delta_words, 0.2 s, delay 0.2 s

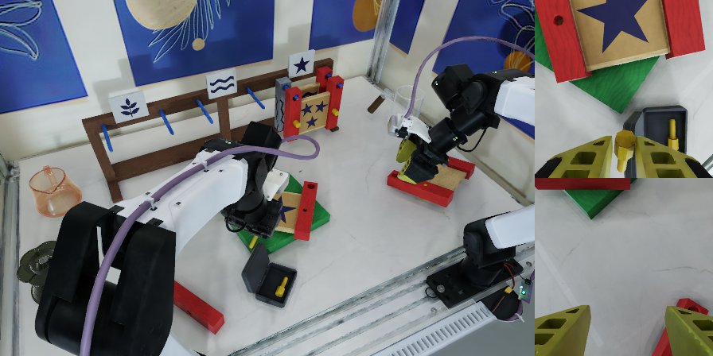R 293 554 593, -53 84 8, 19 2 98, 51. L -13 576 446, 13 95 29, 90 1 -43, 14. Camera 693, 0 70 71, 100 0 0

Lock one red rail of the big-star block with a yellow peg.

R left 38 up 10 near 33 tipaway 4 ccw 9 tipright 7 close 18 L right 5 up 23 away 36 tipaway 15 cw 9 tipright 12 close 6
